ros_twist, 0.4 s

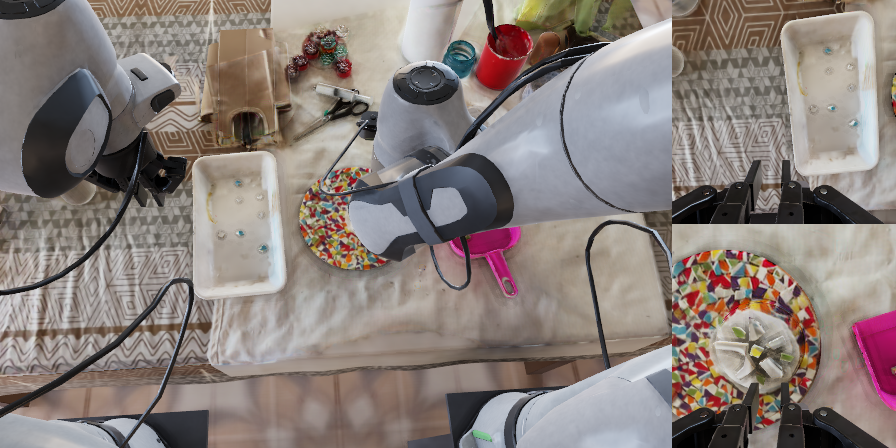R 353 -128 75, 1 -1 -100, -11 -99 1, 21. L 346 221 206, 0 1 -100, -5 -100 -1, 21. Camera -3 -2 863, 41 -5 -91, -6 -100 2

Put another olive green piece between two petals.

right_twist: {linear: {x: 0.027, y: -0.144, z: 0.000}, angular: {x: -0.01, y: -0.01, z: -0.72}}
right_gripper: {position: 0.021}
left_twist: {linear: {x: 0.000, y: 0.000, z: 0.000}, angular: {x: 0.00, y: 0.00, z: 0.00}}
left_gripper: {position: 0.021}
